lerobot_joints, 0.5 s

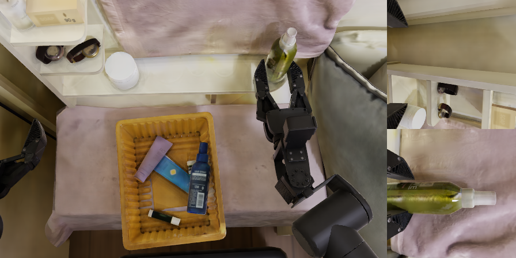R joints 10 -26 26 -109 -20 -1 -28, 504 -166 152, 99 6 -12, 6 -100 0, 47. L joints 44 25 28 -143 40 29 -2, 393 331 231, 94 -13 -32, -12 -99 7, 108. Camera 165 -4 950, 25 1 -97, -2 -100 -2
{"right_j1.pos": 9.8, "right_j2.pos": -25.9, "right_j3.pos": 26.4, "right_j4.pos": -108.6, "right_j5.pos": -19.7, "right_j6.pos": -0.6, "right_j7.pos": -28.4, "right_grip.pos": 43, "left_j1.pos": 43.7, "left_j2.pos": 25.4, "left_j3.pos": 27.7, "left_j4.pos": -143.2, "left_j5.pos": 40.4, "left_j6.pos": 28.7, "left_j7.pos": -1.9, "left_grip.pos": 100}

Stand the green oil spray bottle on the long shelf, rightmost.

{"right_j1.pos": 9.7, "right_j2.pos": -25.6, "right_j3.pos": 26.8, "right_j4.pos": -106.5, "right_j5.pos": -19.2, "right_j6.pos": -2.2, "right_j7.pos": -27.5, "right_grip.pos": 29, "left_j1.pos": 43.7, "left_j2.pos": 25.4, "left_j3.pos": 27.7, "left_j4.pos": -143.2, "left_j5.pos": 40.4, "left_j6.pos": 28.7, "left_j7.pos": -1.9, "left_grip.pos": 100}
